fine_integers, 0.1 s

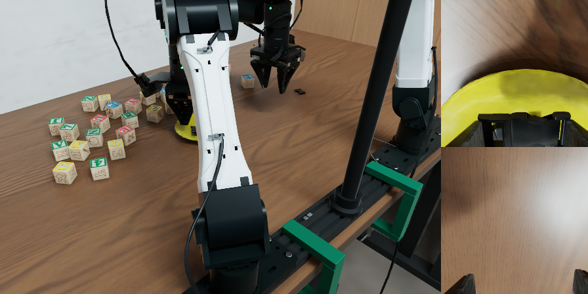R 308 -165 87, -5 -1 -100, -99 -14 5, 50. L 391 38 43, -2 2 -100, 71 -71 -3, 42. Camera -212 458 456, 62 -54 -56, -65 -76 0
30811,-16498,8655,23459,-20347,-511,4979,39122,3843,4303,-28797,-11891,254,4194

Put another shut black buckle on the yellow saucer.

30747,-16308,9657,23600,-20645,-294,5008,39977,4050,3777,-28862,-12088,163,3589
